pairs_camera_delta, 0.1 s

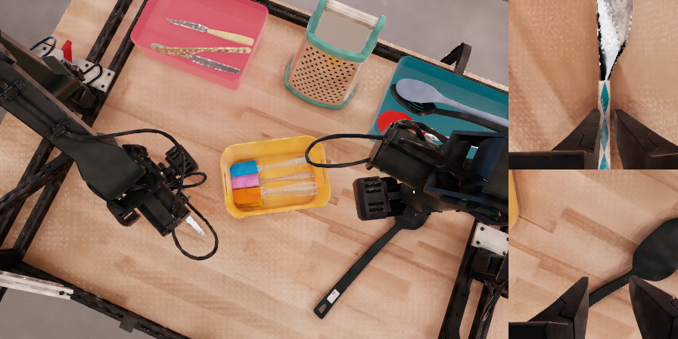R 240 48 549, 1 16 99, 99 -11 1, 24. L -193 39 689, -1 16 99, -75 65 -11, 8. Camera 700, 0 -17 -99

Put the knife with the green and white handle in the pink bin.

R: position x=+0 y=+0 z=+0 grip=+1 | L: position x=+0 y=-4 z=-20 grip=-8
